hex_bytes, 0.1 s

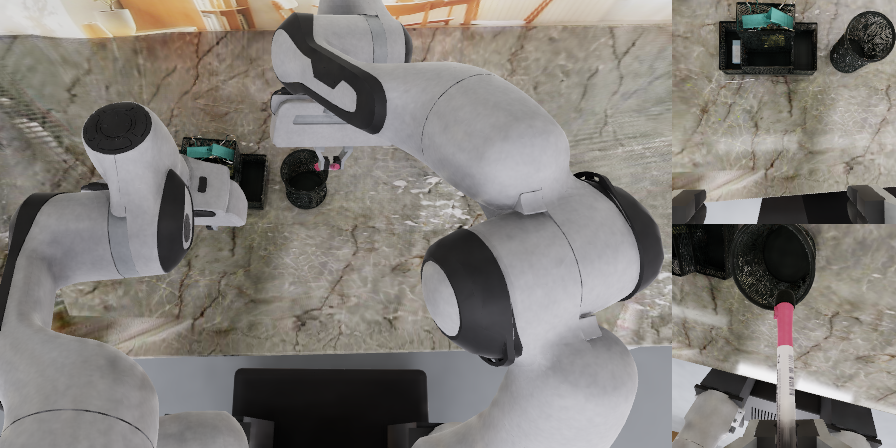R -3 900 413, -10 79 -61, 97 22 13, 10. L -220 834 288, 0 100 -2, 100 0 -4, 75. Camera 1126, 0 95 32, 100 0 0

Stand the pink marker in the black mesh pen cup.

80A7748137E87CC871F04800800800800800800002
